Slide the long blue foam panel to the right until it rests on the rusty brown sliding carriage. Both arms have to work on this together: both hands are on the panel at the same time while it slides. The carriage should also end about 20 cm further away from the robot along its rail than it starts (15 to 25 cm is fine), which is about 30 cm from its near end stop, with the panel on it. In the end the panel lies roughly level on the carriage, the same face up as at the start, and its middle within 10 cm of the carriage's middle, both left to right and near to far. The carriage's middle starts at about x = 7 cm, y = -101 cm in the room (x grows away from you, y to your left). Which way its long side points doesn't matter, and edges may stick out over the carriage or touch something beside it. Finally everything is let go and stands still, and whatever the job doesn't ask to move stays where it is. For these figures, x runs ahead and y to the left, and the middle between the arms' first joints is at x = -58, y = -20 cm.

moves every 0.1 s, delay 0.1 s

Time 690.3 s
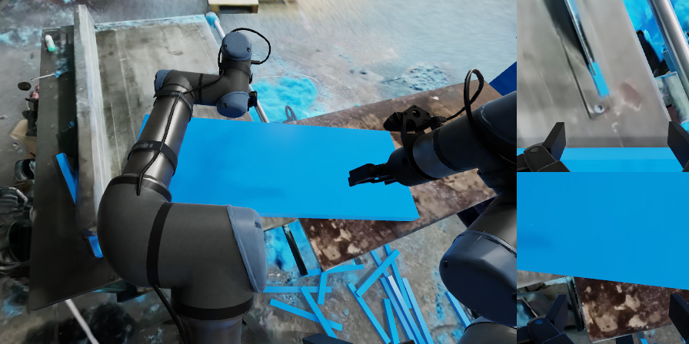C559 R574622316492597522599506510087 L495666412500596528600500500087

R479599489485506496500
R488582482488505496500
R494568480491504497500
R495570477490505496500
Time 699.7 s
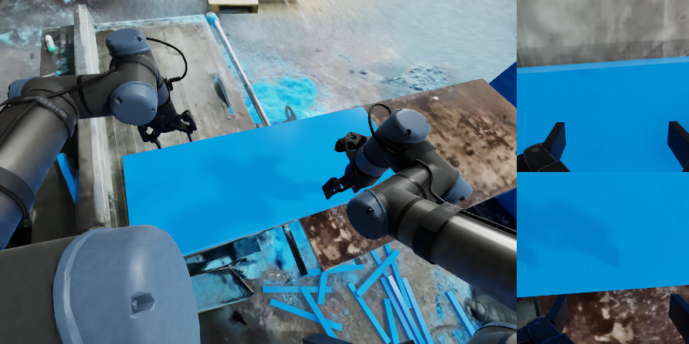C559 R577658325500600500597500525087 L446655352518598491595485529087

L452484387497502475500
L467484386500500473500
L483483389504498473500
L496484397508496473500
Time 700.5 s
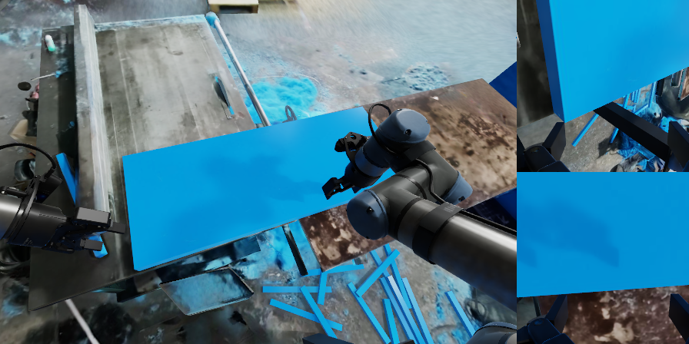C559 R577658325500600500597500525087 L436644280572570506566429525087

L525493461515490487500
L522496473513491490500
L517497482510493493500
L510498490506496496500
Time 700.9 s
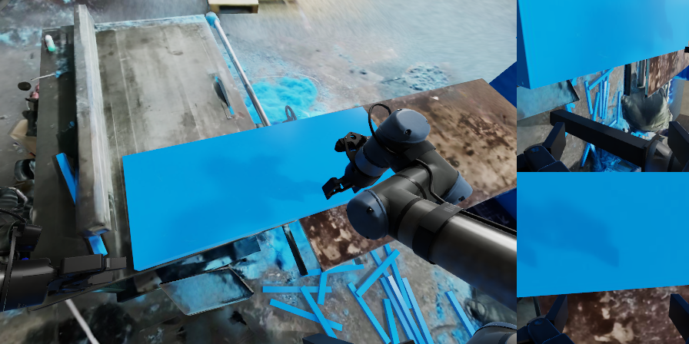C559 R577658325500600500597500525087 L444642268579556525553417519087

L504499496503498498500
hold
hold
hold
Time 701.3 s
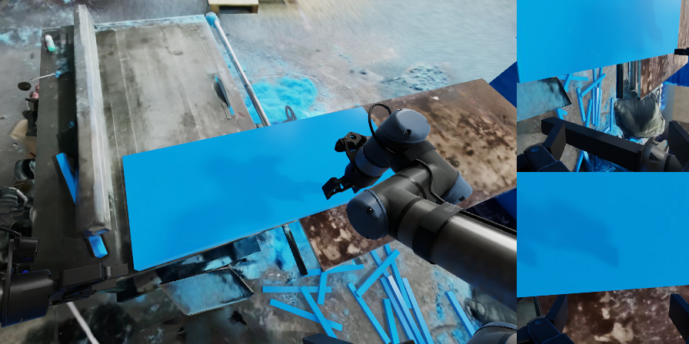C559 R577658325500600500597500525087 L445642267579554528552416518087

hold
R498500503
R491498513
R481495528
R471493543502500500500
R462493555
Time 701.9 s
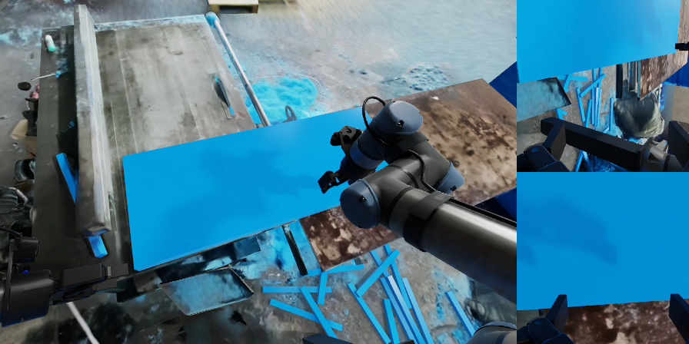C559 R572657333500600500597500525087 L445642267579554528551416518087

R455494564503499500500
R448496570503499501500
R444500573503499501500
R441503574503500501500
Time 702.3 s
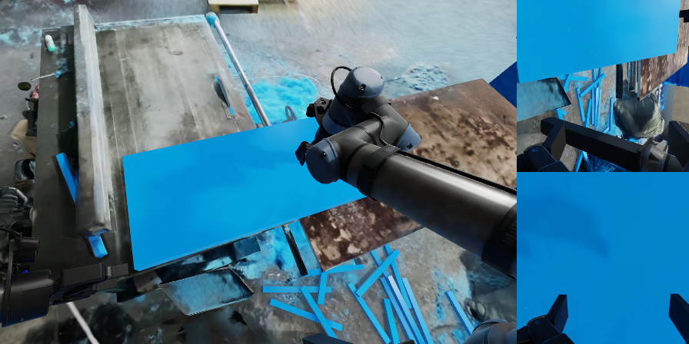C559 R555655358499600504596500526087 L445642267579554528551416518087

R441507573503500500500
R442511569503499501500
R444515563503499501500
R447517556
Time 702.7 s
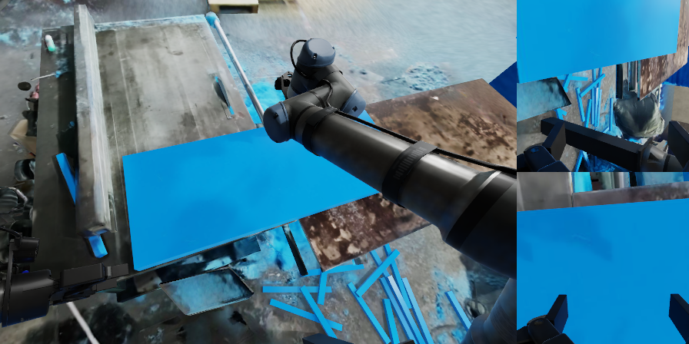C559 R534658384498600508596500527087 L445642267579554528551416518087

R452518548502500500500
R459518540502500500500
R466517531502499500500
R475514522502499501500
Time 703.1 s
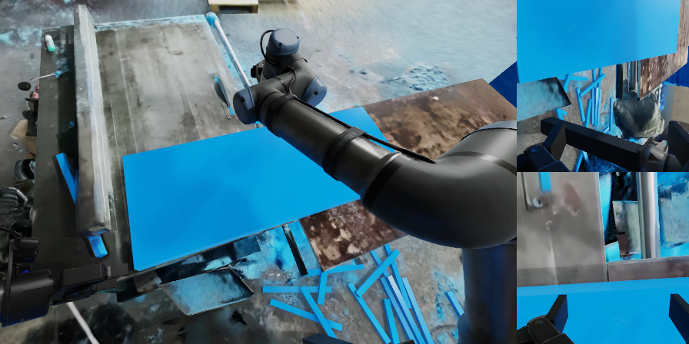C559 R519664400497599511596500527087 L445642267579554528551416518087

R484509513
R493504505
R497501501
hold
